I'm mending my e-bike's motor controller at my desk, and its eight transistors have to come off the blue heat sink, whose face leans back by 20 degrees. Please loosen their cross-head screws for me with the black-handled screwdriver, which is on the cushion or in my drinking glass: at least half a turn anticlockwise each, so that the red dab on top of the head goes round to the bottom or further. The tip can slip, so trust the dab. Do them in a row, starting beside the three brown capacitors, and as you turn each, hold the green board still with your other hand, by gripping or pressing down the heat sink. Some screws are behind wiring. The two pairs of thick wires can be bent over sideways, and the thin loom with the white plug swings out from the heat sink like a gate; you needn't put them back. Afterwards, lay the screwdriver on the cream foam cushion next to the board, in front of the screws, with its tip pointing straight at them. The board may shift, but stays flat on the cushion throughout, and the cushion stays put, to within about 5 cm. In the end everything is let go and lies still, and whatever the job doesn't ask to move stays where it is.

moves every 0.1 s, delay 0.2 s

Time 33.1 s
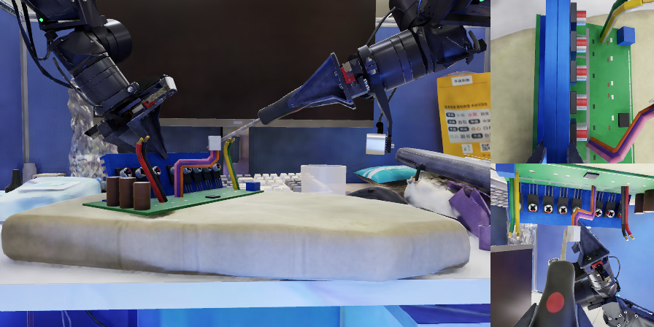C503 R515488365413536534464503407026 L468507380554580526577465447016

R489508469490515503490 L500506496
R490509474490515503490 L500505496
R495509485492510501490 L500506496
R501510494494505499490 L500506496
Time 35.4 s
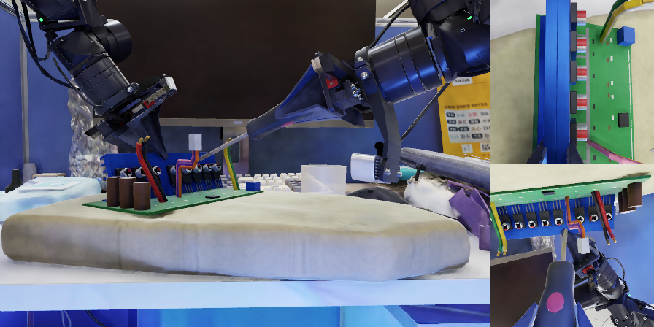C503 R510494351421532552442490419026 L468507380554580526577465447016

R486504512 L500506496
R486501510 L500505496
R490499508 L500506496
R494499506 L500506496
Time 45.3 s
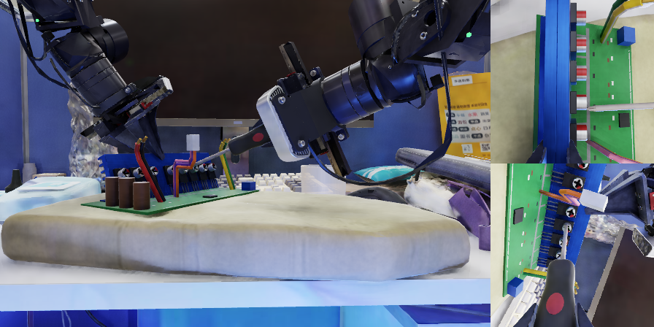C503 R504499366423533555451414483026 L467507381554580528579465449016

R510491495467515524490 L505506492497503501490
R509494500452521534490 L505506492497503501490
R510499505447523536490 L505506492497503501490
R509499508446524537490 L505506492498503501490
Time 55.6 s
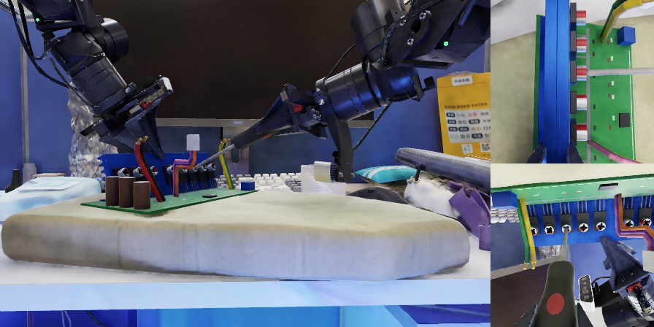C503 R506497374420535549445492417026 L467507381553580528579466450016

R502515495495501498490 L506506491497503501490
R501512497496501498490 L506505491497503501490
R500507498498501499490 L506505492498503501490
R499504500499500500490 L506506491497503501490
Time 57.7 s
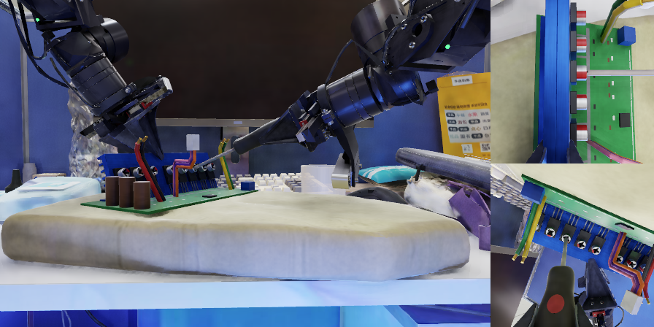C503 R506499374422538549472550418026 L467507381553580528579466450016

R496502500621448422490 L506505491498504501490
R497503500625446419490 L506505491498504501490
R497504500630444416490 L507506491498504501490
R498504501635442413490 L507505491498504501490
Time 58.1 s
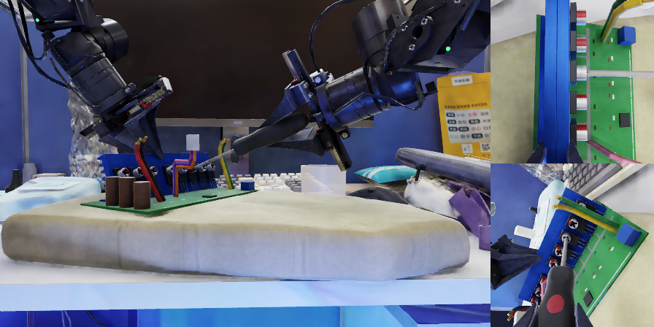C503 R505497374422534552557574537026 L467507381553580528579465450016

R498504501640440410490 L507505491498504501490
R498503502645438407490 L506505491498504501490
R498503502638442412490 L507505491498504501490
R498502502631445417490 L507505491498504501490
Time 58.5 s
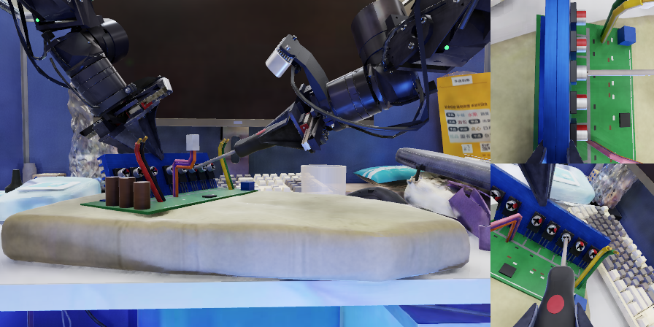C503 R505498373419533548517434573026 L467507381553580528579465450016

R503499500589462443490 L507505491498504501490
R508496497547480469490 L507505491498504501490
R511495495496502502490 L506505491498504501490
R513495493463515523490 L506506491497503501490
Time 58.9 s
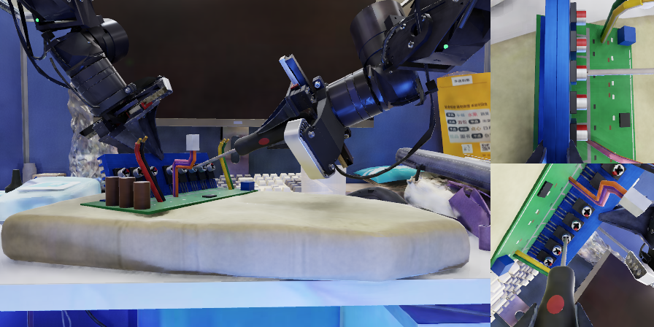C503 R506499373419536547444428459026 L467507381553580528579466450016

R512495500449521533490 L506506491497503501490
R510493504447523537490 L506506491497503501490
R508492507446523538490 L506506491497503501490
R507493508446522538490 L506506491497503501490
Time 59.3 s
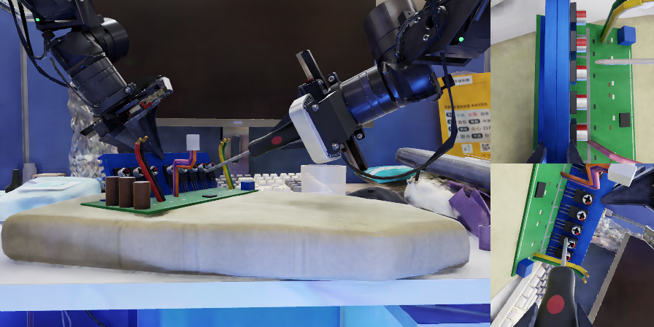C503 R511499372421537548458409501026 L467507381553580528579466449016

R504493505446522538490 L506506491497503501490
R501494501445522538490 L506506491497503501490
R498494499420534555490 L506506491497503501490
R498493499396546572490 L506506491497503501490
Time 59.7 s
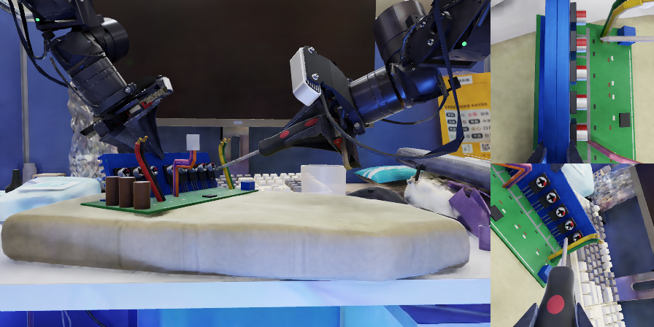C503 R513498375421535550509426566026 L467507381553580528579466449016

R499494500381553581490 L506506491497503501490
R499495500373556585490 L506506491497503501490
R499494500367559589490 L506506491497503501490
R499495500361562592490 L506506491497503501490
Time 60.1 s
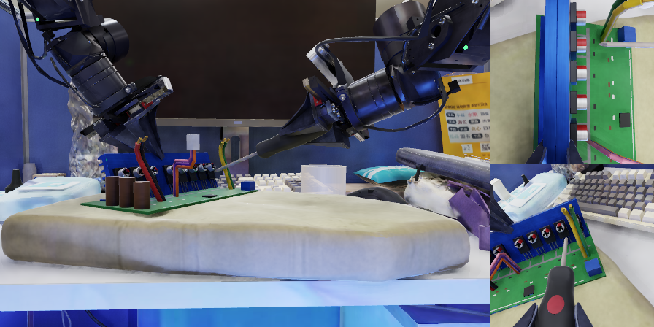C503 R513498376423536553563552558026 L467507381553580528579466449016

R498495500381553579490 L506506491497503501490
R497495502403543565490 L506506491497503501490
R496494503425534551490 L506506491497503501490
R495495503439527542490 L506506491497503501490
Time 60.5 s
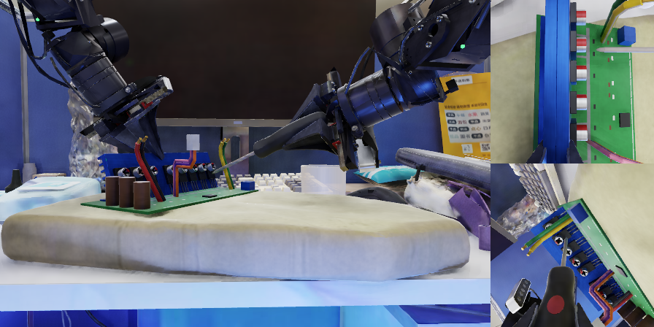C503 R513499377424540550484564425026 L467507381553580528579466449016

R497497501463516525490 L506506491497503501490
R499496500484506512490 L506506491497503501490
R500495500496501504490 L506506491497503501490
R499495501 L506506491497503501490
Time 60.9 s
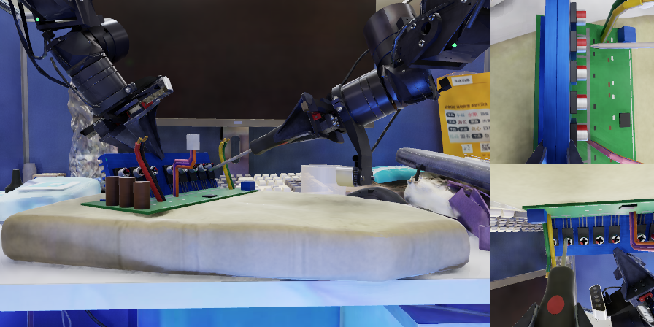C503 R512500377422540549445493417026 L467507381553580528579466449016

R499495500 L506506491497503501490
R500495500 L506506491497503501490
R500496500 L506506491497503501490
R499496500 L506506492497503501490
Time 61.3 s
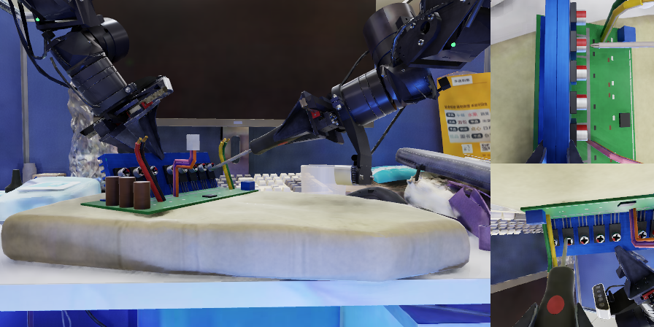C503 R512500377422540548444491418026 L467507381553580528579466449016

R499496500 L506506491497503501490
R499497500 L506506491497503501490
L506506491497503501490
L506506491497503501490
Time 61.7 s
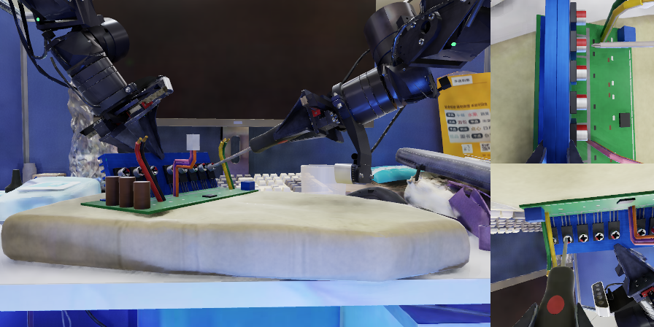C503 R512499377422539548445490417026 L467507381553580528579466449016

L506506492497503501490
R499498500 L506506491497503500490
R499498500 L506506491497503501490
R498497500 L506506492498503500490
R498498500501500500490 L506506491497503500490
L506506491497503501490
L506506492497503501490
L506506492497503501490
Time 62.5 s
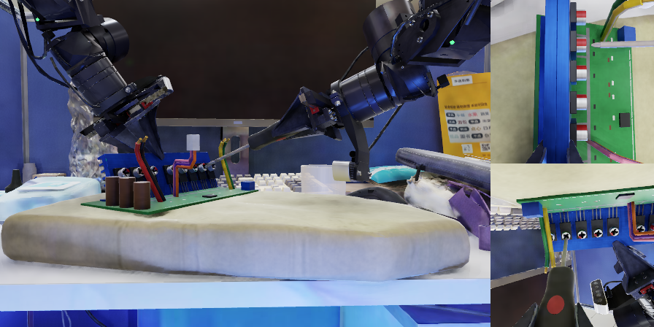C503 R511498377421538548445491417026 L467507381553580528579466449016

L506506491497503500490
L506506491497503500490
L506506492497503500490
L506506492497503500490
L506506491497503500490
R500501501 L506506491497503501490
R499501501 L506506492497503500490
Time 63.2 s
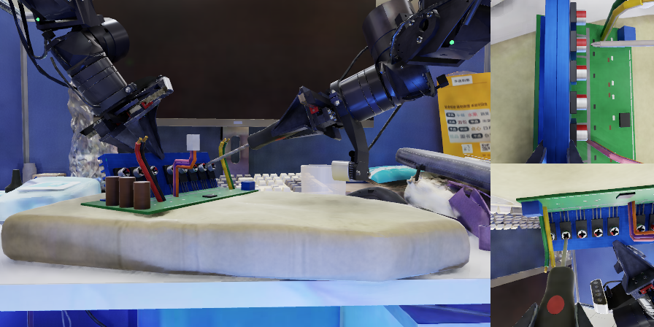C503 R511498377421538548445491417026 L467507381553580528579466449016

R498502501 L506506491497503500490
R498502502 L506506491497503500490
R498502503 L506506492497503500490
R498503503499499500490 L506506492497503500490
R498503503 L506506491497503501490
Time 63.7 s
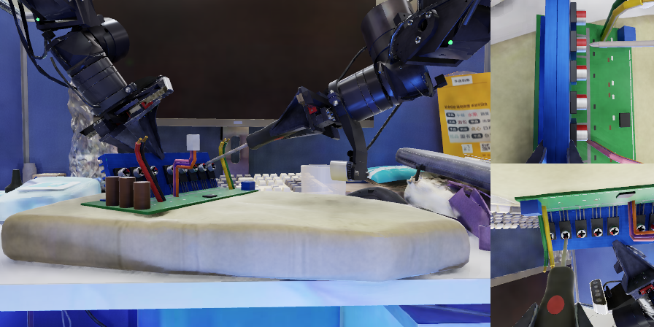C503 R511498377421538548445491417026 L467507381553580528579466449016

R497504502 L506506491497503501490
R496505503 L506506492497503500490
R495505503 L506506491497503500490
R493506503517492488490 L506506491497503501490
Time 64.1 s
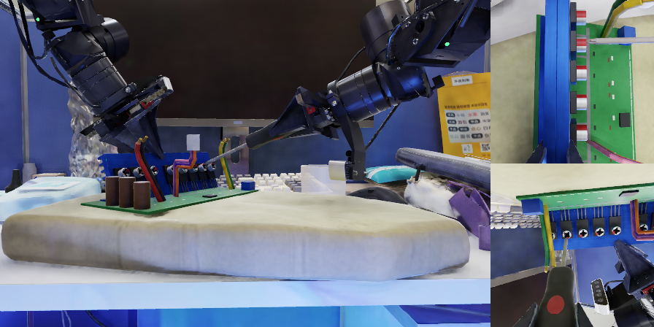C503 R511498378421538548445491417026 L467507381553580528579466449016

R491506502535486477490 L506506491497504501490
R491506501564473459490 L506506491498504501490
R492506501586464445490 L507506491498504501490
R494506501605455433490 L507506491498504501490
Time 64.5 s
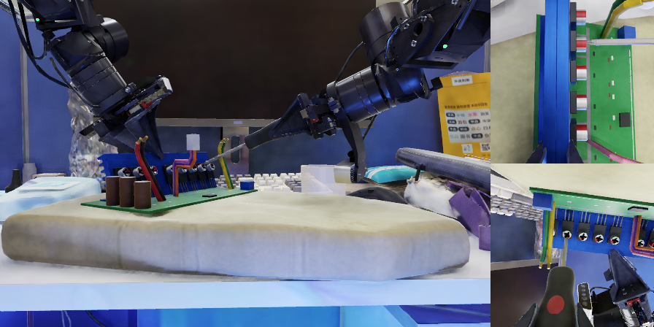C503 R510498379421538548458523412026 L466507381552580529580466450016

R494505502616451426490 L508505490498505501490
R495505502622448422490 L508505490498505501490
R495505502627446419490 L508505490498505500490
R496505503633444416490 L508505490498505500490
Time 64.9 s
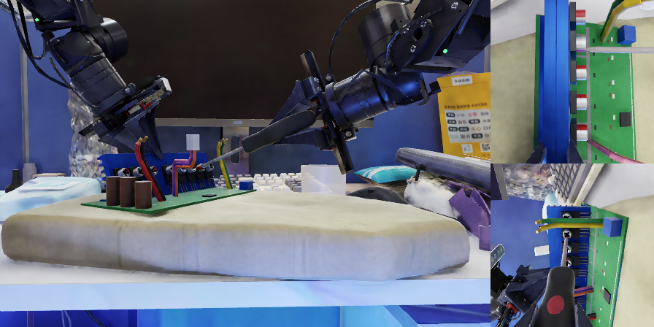C503 R509497379421536551541591499026 L466507381552580529580466451016

R496504503639441413490 L508505490498505500490
R496503503644439409490 L508505490497505500490
R495502503649436406490 L508505490497505500490
R495501502642439410490 L508505490497505500490
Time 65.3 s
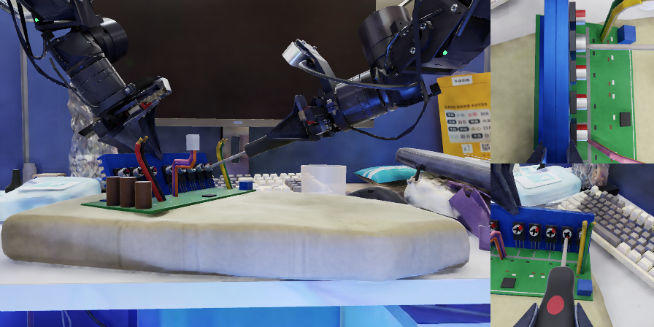C503 R509498378420533550541471586026 L466507381552580529580466451016

R494501502634442414490 L508505490498505500490
R499499499593459440490 L508505490498505500490
R504497495551477466490 L508505490498505500490
R507497493500499499490 L508505490498505500490
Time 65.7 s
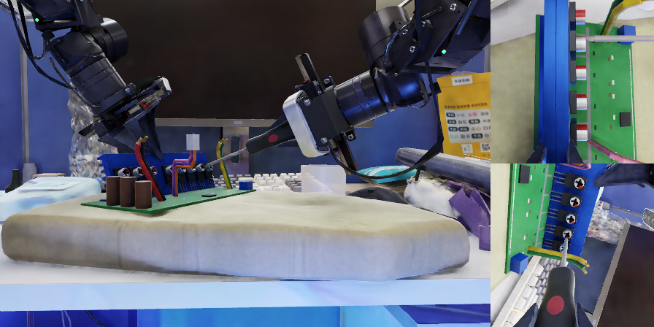C503 R509499378420535548452414483026 L466507381552580529580466451016

R510498492466513521490 L508505490498505500490
R508500495451519531490 L508505490497505500490
R507500499447521534490 L508505490497505500490
R507500504446522534490 L508505490497505500490
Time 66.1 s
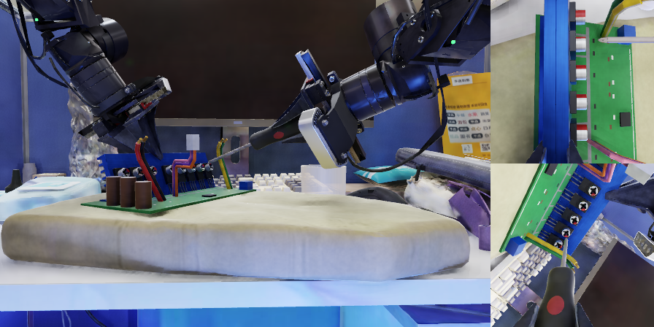C503 R512497376420536548450416479026 L466507381552580529580466451016

R507500507446521535490 L508506490498505500490
R507501510446521535490 L508506490498505500490
R507504510445521535490 L508505490497505500490
R506503509445522534490 L508505490497505500490
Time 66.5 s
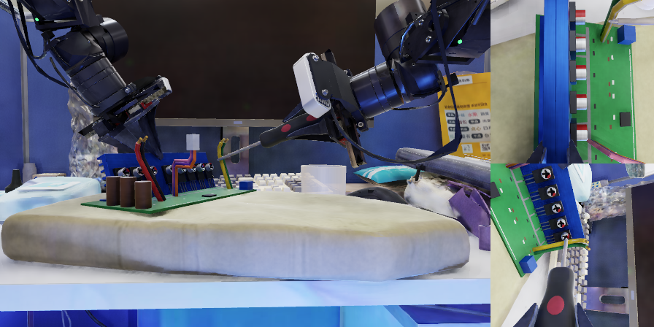C503 R514496379419533549492412546026 L466507381552580529580466450016

R505503506446522534490 L508506490497505500490
R502504500446522534490 L508506490497505500490
R499503496446522534490 L508506490497505500490
R498503496446522534490 L508505490498505500490
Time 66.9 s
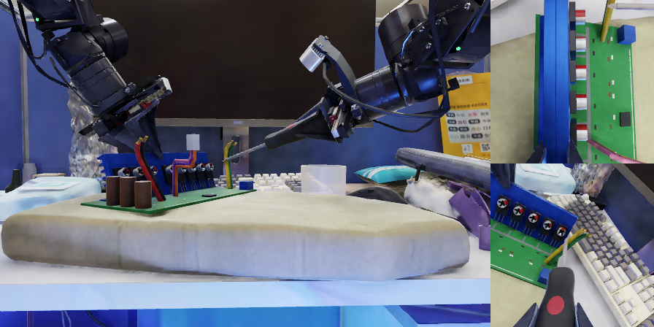C503 R516495382420532551539464585026 L466507381552580529580466450016

R498501497447523534490 L508506490498504500490
R498499499423533550490 L508506490497504500490
R499499500399544565490 L508506490497504500490
R500500501384550574490 L508505490497504500490
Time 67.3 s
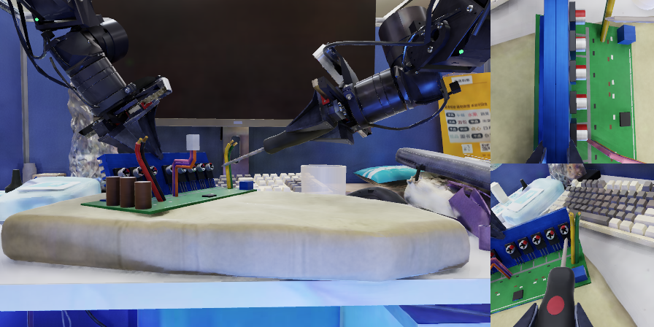C503 R516496381422534552562545564026 L466507381552580529580466450016

R501500500381552576490 L508505490497504500490
R499502501403542561490 L508506490497504500490
R497501503426532547490 L508506490497504500490
R495501503441525538490 L508506490497504500490
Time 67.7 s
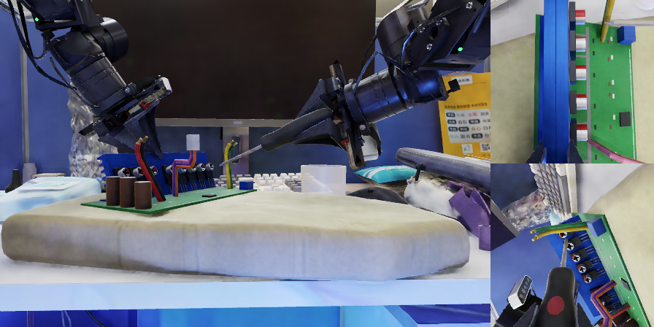C503 R517497381423538551494575434026 L466507381552580529580466450016

R496504503445523535490 L508506490497504500490
R497505501464514522490 L508506490497504500490
R499504500483506509490 L508505490497504500490
R499503500495501502490 L508505490497504500490
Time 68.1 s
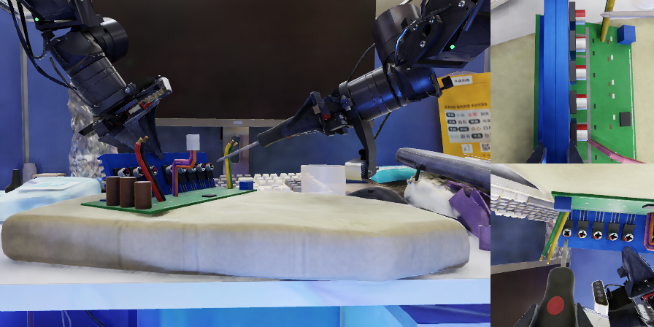C503 R515497382421538549448501415026 L466507381552580529580466450016

R499503500 L508506490497504500490
R499503500 L508506490497504500490
R500503500 L508505490497504500490
R500502500 L508505490497504500490
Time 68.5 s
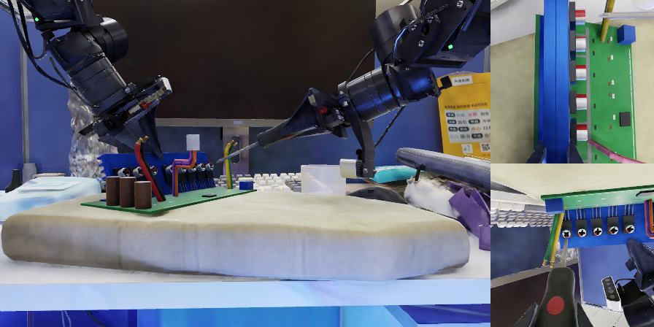C503 R515497382421538548445492417026 L466507381552580529580466450016

L508506490497504500490
L508506490497504500490
L508505490497504500490
L508506490497504500490
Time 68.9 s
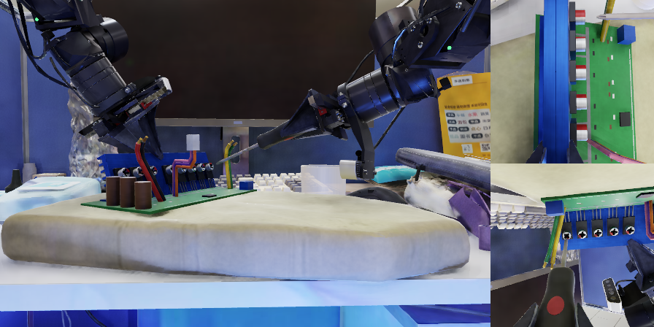C503 R515498382421539548445491417026 L466507381552580529580466450016

L508506490497504500490
R498501502 L508506490497504500490
R497501503 L508505490497504500490
R496502503 L508505490497504500490
R495501504 L508506490497504500490
R496501504500499500490 L508506490497504500490
R497501503 L508505490497504500490
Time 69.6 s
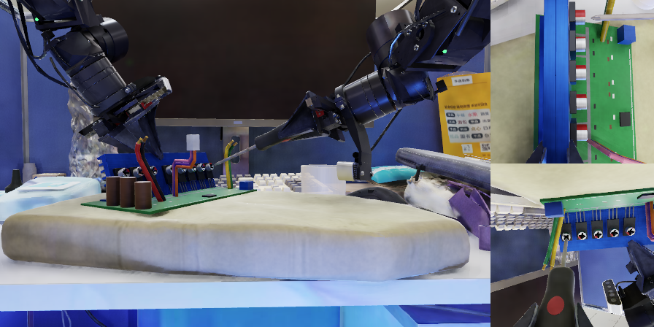C503 R514499383421539547446491417026 L466507381552580529580466450016

R497502501 L508506490497504500490
R497501501 L508505490497504500490
R496501502 L508505490497504500490
R496501503 L508506490497504500490
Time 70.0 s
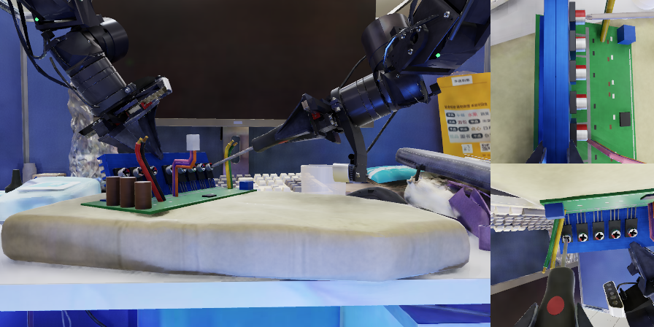C503 R513499384421539547446490416026 L466507381552580529580466450016

R495502502518493489490 L508506490497504500490
R495502501535486479490 L508506490497504500490
R495502501565473460490 L508505490497504500490
R495501501587463447490 L508505490497504500490
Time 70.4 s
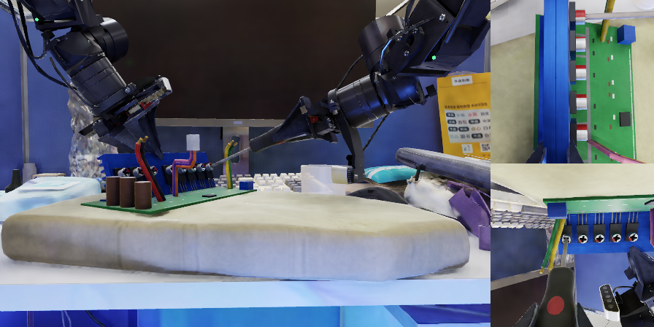C503 R512499385421539547450503413026 L466507381552580529580466450016

R495501501607455435490 L508506490497504500490
R495502500617450428490 L508506490497504500490
R495503499623448424490 L508506490497504500490
R495504499627446421490 L508505490497504500490
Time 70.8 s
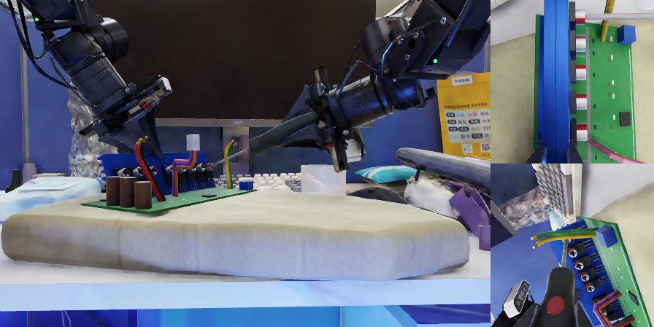C503 R512498386422537550520591464026 L466507381552580529580466450016

R496504500632444418490 L508505490497504500490
R497505500637443414490 L508505490497505500490
R497505501643441411490 L508506490497505500490
R497505501649438408490 L508505490497505500490
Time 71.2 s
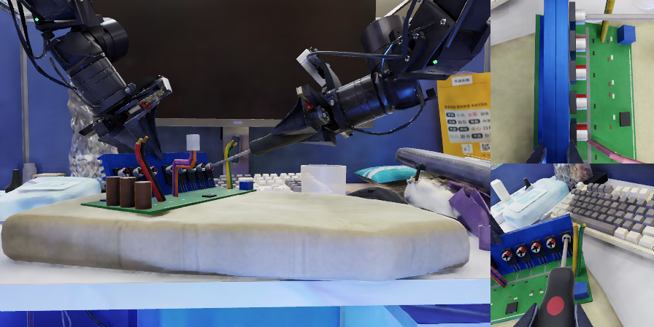C503 R511497385419533549554509584026 L466507381552580529580466450016

R497504502642442412490 L508505490497505500490
R497503502636445417490 L508506490497505500490
R503499500594462442490 L508505490498504500490
R508495496552479467490 L508505490498505500490
